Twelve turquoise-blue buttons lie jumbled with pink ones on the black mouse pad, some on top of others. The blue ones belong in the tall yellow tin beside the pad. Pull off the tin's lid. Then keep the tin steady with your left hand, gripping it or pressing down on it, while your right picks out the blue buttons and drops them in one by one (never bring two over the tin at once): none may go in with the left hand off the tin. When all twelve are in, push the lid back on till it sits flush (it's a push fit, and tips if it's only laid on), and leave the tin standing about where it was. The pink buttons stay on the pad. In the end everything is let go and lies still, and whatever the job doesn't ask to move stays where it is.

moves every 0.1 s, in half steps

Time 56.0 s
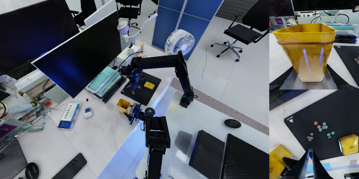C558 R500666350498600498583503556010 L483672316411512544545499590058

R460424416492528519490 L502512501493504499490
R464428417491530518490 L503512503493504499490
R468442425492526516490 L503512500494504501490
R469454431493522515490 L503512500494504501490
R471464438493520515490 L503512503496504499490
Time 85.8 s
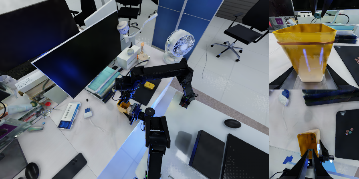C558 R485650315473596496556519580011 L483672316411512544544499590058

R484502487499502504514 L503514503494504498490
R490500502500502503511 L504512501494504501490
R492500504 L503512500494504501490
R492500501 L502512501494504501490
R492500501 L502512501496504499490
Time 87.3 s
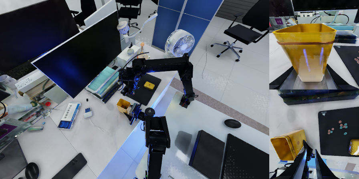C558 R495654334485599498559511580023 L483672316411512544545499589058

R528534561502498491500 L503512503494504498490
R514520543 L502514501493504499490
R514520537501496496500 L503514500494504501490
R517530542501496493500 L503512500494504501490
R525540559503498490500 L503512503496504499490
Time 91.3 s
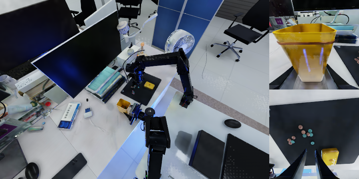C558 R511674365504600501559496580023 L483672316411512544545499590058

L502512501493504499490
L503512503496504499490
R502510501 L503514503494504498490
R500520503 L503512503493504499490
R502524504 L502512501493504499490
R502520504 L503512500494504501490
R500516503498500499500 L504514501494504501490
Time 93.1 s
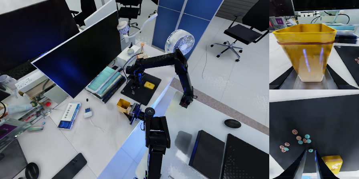C558 R511681366505600501560496580023 L483672316411512544544499590058

L503512500494506501490
L504512501494506501490
R501500498500500500483 L503512503496504499490
R501500498500500500483 L502512501494504498490
R500500500500500500492 L502512501494504498490
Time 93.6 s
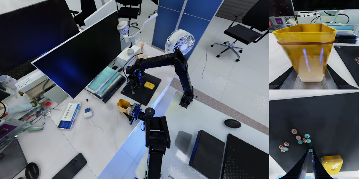C558 R511681366505600501559496580010 L483672316411513544544499590058

L502514501493504499490
L502512501494504501490
L503512503494504501490
R498466496 L503512503496504499490
R495434493 L503512503496504499490
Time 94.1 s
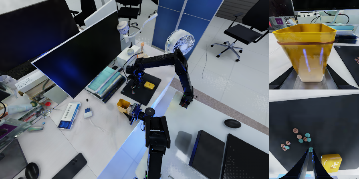C558 R511678366505600501559496580010 L483672316411512544544499590058

R498448493 L503512503493504499490
R504476495 L503512503493504499490
R504494498 L502514501493504499490
R503496500 L502512501494504501490
R500496500 L503512503496506499490
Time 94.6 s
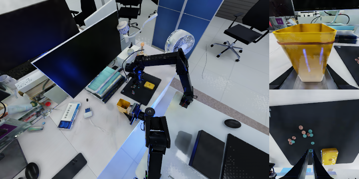C558 R510674365505600501559496581010 L483672316411512544544499590058

R500496500 L503512503496506499490
R500496500 L502512501493504499490
R500496500 L502512501493504499490
R500496500 L502512501493504499490
R500496500 L502512501494504501490
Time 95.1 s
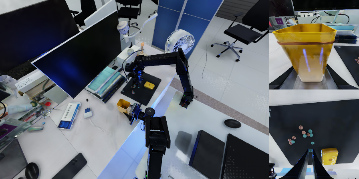C558 R510674365505600501559496581010 L483672316411512544544499590058

R500496500 L502512501494504501490
L503512503496504499490
L503512503494504498490
L503512503494504498490
L502514501493506499490
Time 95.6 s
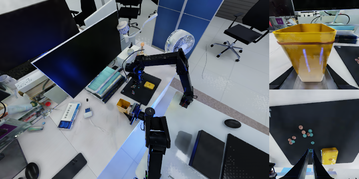C558 R511673365505600501559496580010 L483672316411513544544499590058

L503512500494506501490
L503512503494504501490
L503512503494504501490
L503512503494504498490
L503512503494504498490
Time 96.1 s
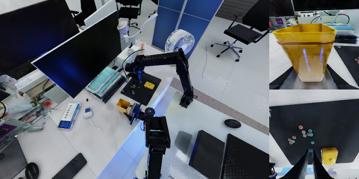C558 R511673365505600501559496580010 L483672316411513544544499590058

L502514501493504499490
L503512500494506501490
L504512501494506501490
L503512503494504501490
L503512503496504499490
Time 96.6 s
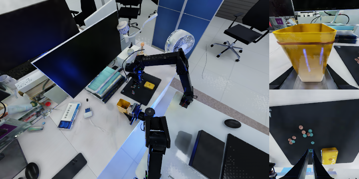C558 R510673365505600501559496580010 L483672316411512544544499590058

L503512503494504498490
R484478472499500507490 L503512503494504498490
R470458442498500512490 L502514501493504499490
R457440416496500517490 L502512501494504501490
R455436409496500517490 L503512503494506501490
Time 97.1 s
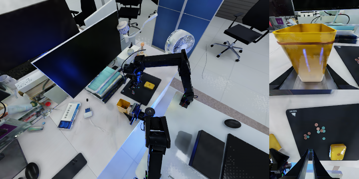C558 R504665354496600500559502581010 L483672316411513544544499590058

R455436409496502517490 L503512503494506501490
R455436409496502517490 L503512503494504501490
R461450422496504515490 L503512503494504498490
R466466434497504513490 L503512503494504498490
R468480441497502510490 L503514503493504499490
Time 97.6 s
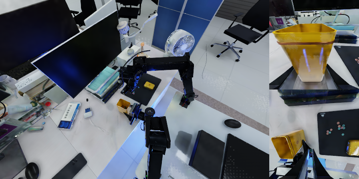C558 R493651334482598497558513581010 L483672316411513544544499590058

R477490461 L503512503494506501490
R474498459499502507490 L503512503494506501490
R469504449499502507490 L503512503496504499490
R459502433498502512490 L503512503494504498490
R471504453500502510490 L503512503493504499490
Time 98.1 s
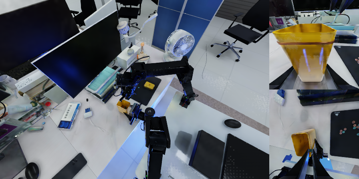C558 R487649320475597495556518581010 L483672316411513544544499590058

R474508466501502508490 L503512503493506499490
R471510466501502508490 L502512501494506501490
R476510475501502506514 L503512503494506501490
R487508487500502503514 L503512503496504499490
R492506501502502501511 L503512503494504498490
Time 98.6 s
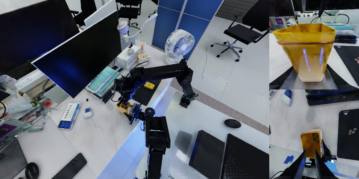C558 R484650314472596495556521580022 L483672316411512544544499590058

R492506504 L503512503493504499490
R493506505 L503512503494504501490
R493506505 L503512503494504501490
R493506505 L503512503496506499490
R509504530503500497500 L503512503494506498490
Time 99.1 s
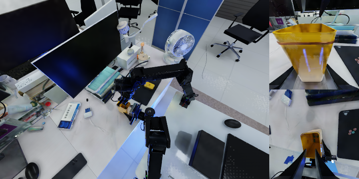C558 R484650315472596495557520580023 L483672316411512544544499590058

R521504556505500491500 L503512503496504499490
R521502550503500493500 L503512503493504499490
R524504550503498493500 L503512503494504501490
R531512554502496491500 L503512503494506501490
R535516567502498488500 L503512503496506499490
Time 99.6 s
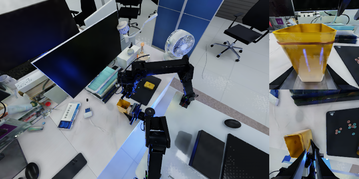C558 R491651328479598497559515579023 L483672316411512544544499590058

R522510549503498493500 L503512503494504498490
R521520540503496493500 L503512503494504498490
R527534543503496490500 L502514501493504499490
R529540560502498488500 L503512503494506501490
R516526544502498494500 L503512503494506501490
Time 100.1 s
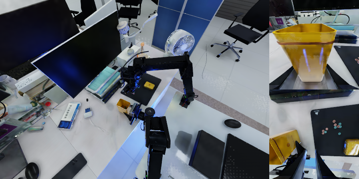C558 R498657340488599498560508579023 L483672316411512544544499590058

R515526538502496494500 L503512503494504501490
R522534543502496494500 L503512503496504499490
R529546557503498490500 L503512503494504498490
R517532542502498494500 L503512503494504498490
R515530538502496494500 L503514503493506499490
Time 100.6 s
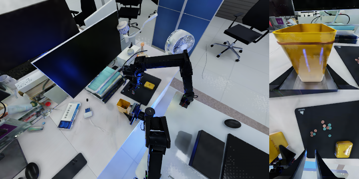C558 R504664350495600499560504580023 L483672316411513544544499590058

R520536542502496491500 L503512503494506501490
R523540547503498490500 L503512503494506501490
R520538542503498490500 L503512503494504501490
R511526522502496494500 L503512503494504498490
R510522519501498496500 L503512503494504498490
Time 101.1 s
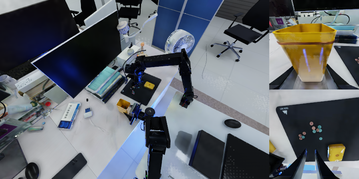C558 R508670358500600500560500580023 L483672316411512544544499590058

R509522520501498496500 L503514503493506499490
R511522522 L503512503494506501490
R509522520502498494500 L503512503494506501490
R507520516502498494500 L503512503494504501490
R507518513 L503512503496504499490
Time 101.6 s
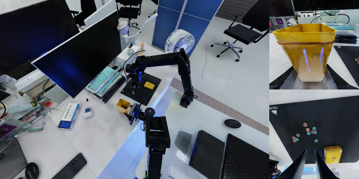C558 R510673362503600500560498580023 L483672316411512544544499590058

R509516515 L503512503494504498490
R509518515501498496500 L503512503494506498490
R506514512 L503514503493506499490
R504512508 L503512503494506501490
R502510504 L503512503494506501490
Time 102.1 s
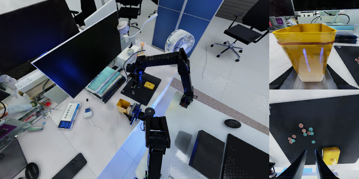C558 R511674364504600500560498580023 L483672316411512544544499590058

R502510504 L503512503496504499490
R502510504 L503512503494504498490
R502510504 L503512503493504499490
R502510504 L503514503493506499490
R503506503 L503512503494506501490
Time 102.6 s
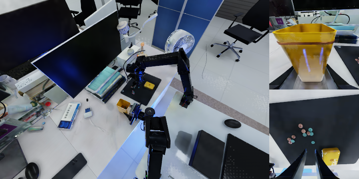C558 R511674364504600500560498580023 L482672316411513544544499590058

R502504501 L503512503494506501490
R500504503 L503512503494504501490
R500504503 L503512503494504498490
R500504503 L503512503494504498490
R502504501 L503514503493504499490
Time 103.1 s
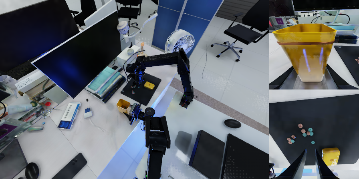C558 R511675364504600500560497580023 L482672316411513544544499590058

R502504501 L503512503494506501490
R502504501 L503512503494506501490
R502504501 L503512503496506499490
R502504501 L503512503494504498490
R502504501 L503512503494504498490
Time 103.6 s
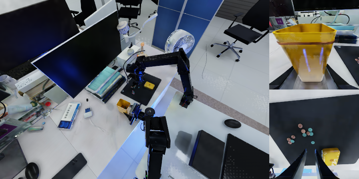C558 R512675364504600500560497580023 L483672316411513544544499590058

R502504501 L503514503493504499490
L503512503494506501490
L503512503494506501490
L503512503494506501490
L503512503496504499490
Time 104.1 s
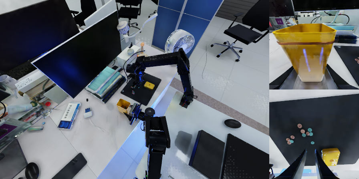C558 R512675364505600500559497580023 L483672316411512544544499590058

L503512503494504498490
L503512503494504498490
L503512503493504499490
L504512501494506501490
L504512501494506501490
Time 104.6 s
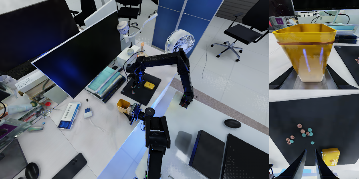C558 R512675364505600500559497580023 L483672316411513544544499590058

L503512503494504501490
L503512503496504499490
L503512503494504498490
R499524504 L503512503494504498490
R498546509 L502514501493504499490
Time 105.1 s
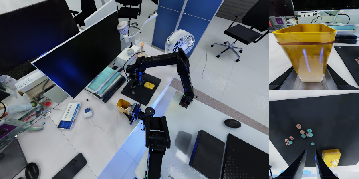C558 R512678364505600500559497580023 L483672316411513544544499590058

R498538509 L502512501494506501490
R496518505 L503512503494506501490
R496508502 L503512503496504499490
R498506499502500501482 L503512503496504499490
R498504499500500500482 L503512503493504499490
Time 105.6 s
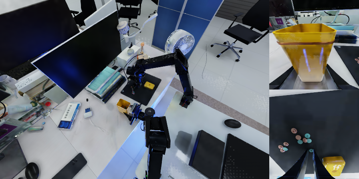C558 R511682365504600500559498580012 L483672316411512544544499590058

R502504501501500498492 L503512503493504499490
R503504503 L503514503493504499490
R503504503 L503512503494506501490
R505504504 L503512503496506499490
R503464500 L503512503496506499490
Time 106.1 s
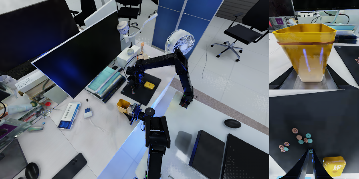C558 R511681365504600500559497581010 L483672316411512544544499590058

R500426497 L503512503494504498490
R499438494 L503512503493504499490
R503470493 L503512503493504499490
R507494495 L503512503494506501490
R501496498 L503512503494506501490
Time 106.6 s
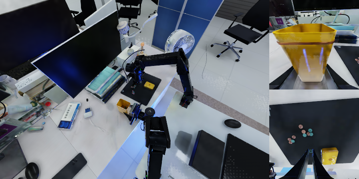C558 R511673365505600501559496581010 L483672316411512544544499590058

R501496498 L503512503496504499490
R501496498 L503512503494504498490
R501496498 L503512503493504499490
R501496498 L503514503493506499490
R501496498 L503512503494506501490
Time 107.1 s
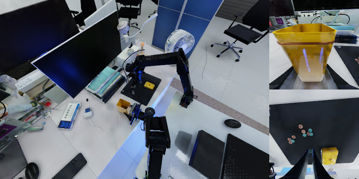C558 R511674365505600501559496581010 L483672316411513544544499590058

R501496498 L503512503494506501490
R500496500 L503512503496504499490
L503512503496504499490
L503512503493504499490
L503512503493504499490
L503512503493504499490
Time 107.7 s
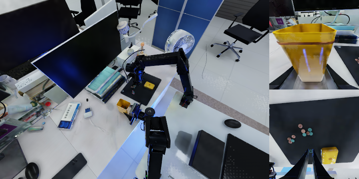C558 R511673364505600501559496580010 L483672316411512544544499590058

L503512503496506499490
L503512503496506499490
L503512503496506499490
L503512503493504499490
L503512503496504499490
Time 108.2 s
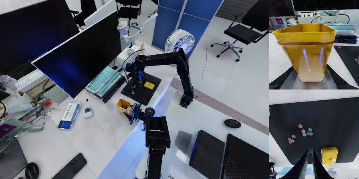C558 R511673364505600501559496580010 L483672316411512544544499590058

R483478471499500507490 L503512503493504499490
R470458442498500512490 L503512503493506499490
R456440415496500517490 L503514503496506499490
R453436408495502519490 L503512503496506499490
R453436408495504519490 L503512503496504499490
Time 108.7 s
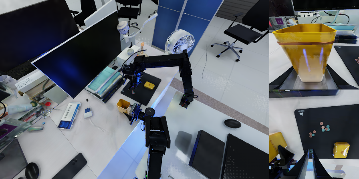C558 R502661349493600500559504581010 L483672316411512544544499590058

R452436410495504519490 L503512503493504499490
R459450420496504515490 L503512503493504499490
R465466433496504512490 L503512503493506499490
R468480438495504509490 L503512503494506501490
R479490460498504506490 L503512503494506501490
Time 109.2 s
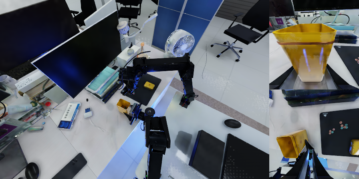C558 R492650331481598497559514580010 L483672316411512544544499590058

R474498456498502506490 L503512503496504499490
R466502447498502509490 L503512503494504498490
R460504434498502512490 L503512503493504499490
R469502452498502509490 L503514503493506499490
R471506463499502507490 L503512503494506501490
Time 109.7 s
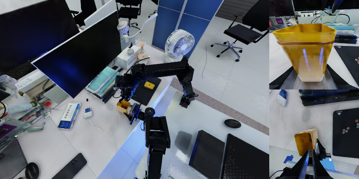C558 R486649319474597496558519579010 L483672316411512544544499590058

R471510463501502508490 L503512503496506499490
R479510472501502506514 L503512503496504499490
R489508486500500503509 L503512503494504498490
R492506501500502503505 L503512503493504499490
R492506504 L503514503493506499490
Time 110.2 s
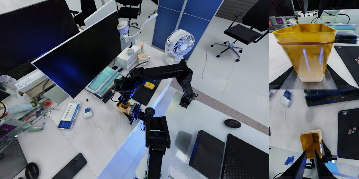C558 R484650315472596496558520579018 L483672316411513544544499590058

R493504502 L503512503494506501490
R494502501 L503512503494506501490
R503500531501500496500 L503512503496504499490
R513500560502500491500 L503512503494504498490
R513500554502500491500 L503512503493504499490
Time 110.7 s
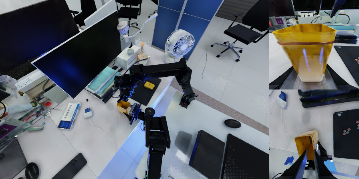C558 R485650321475597497561518578018 L482672316411512544544499590058

R516506554502498491500 L503512503493506499490
R518510554502496491500 L503512503494506501490
R521516569502498488500 L503512503494506501490
R515512551502498491500 L503512503496504499490
R516520544501498493500 L503512503494504498490
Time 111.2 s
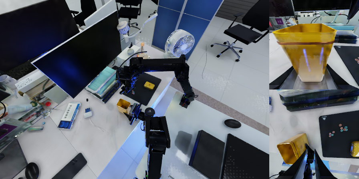C558 R489652335482598499562512577018 L483672316411512544544499590058

R518532548500496490500 L503512503494504498490
R516538562502498488500 L503512503493506499490
R509528546501498493500 L504512501494506501490
R513536541502496491500 L504512501494506501490
R515544545502496488500 L503512503494504501490
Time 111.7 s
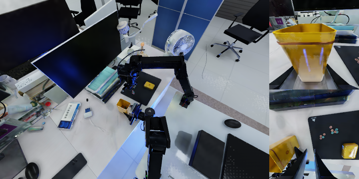C558 R494658346490599499563507578018 L483672315411512544544499590058

R516550559502498488500 L503512503496504499490
R510540544502498491500 L503512503494504498490
R510538544502498491500 L503512503494504498490
R512542546500496490500 L503514503493504499490
R515546551502498488500 L502512501494504501490
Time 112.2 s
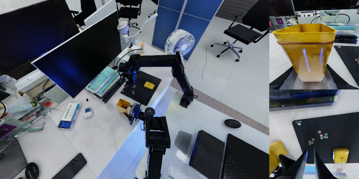C558 R498667359497600500564502577018 L482672315411513544544499590058

R515540545502498491500 L503512503494506501490
R507524523 L503512503496506499490
R503522518501498496500 L503512503496504499490
R505524519499498494500 L503512503496504499490
R507524523501498493500 L503512503493504499490
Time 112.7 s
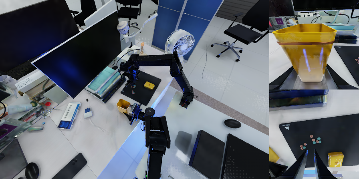C558 R500671365502600500564499577018 L483672315411512544544499590058

R506518521 L503512503493506499490
R506516518 L503512503493506499490
R506518512501498496500 L503512503496506499490
R504518514 L503512503494504501490
R504518514 L503512503494504501490
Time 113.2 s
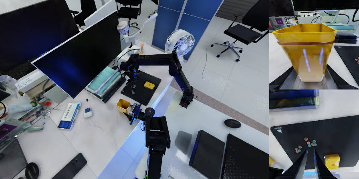C558 R501673368504600501564497577018 L483672316411512544544499590058

R503516513500498497500 L503512503496504499490
R502514507 L503512503494506498490
R502512504 L503512503494506498490
R502508501 L503512503493504499490
R502508501 L503512503494504501490
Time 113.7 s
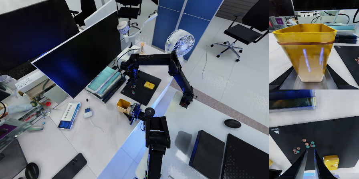C558 R501674369504600501564497577018 L483672316411513544544499590058

R502508501 L503512503494504501490
R502508501 L503512503496506499490
R500508503 L503512503496506499490
R500506503 L503512503496504499490
R499506502 L503512503493504499490
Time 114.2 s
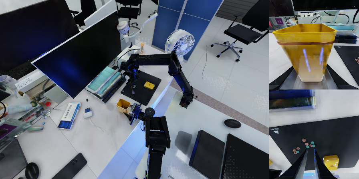C558 R501674369504600501564497577018 L483672316411512544544499590058

R502506501 L503512503493504499490
R502508501 L503512503493504499490
R502508501 L503512503496506499490
R502508501 L503512503494506501490
R502508501 L503512503496506499490
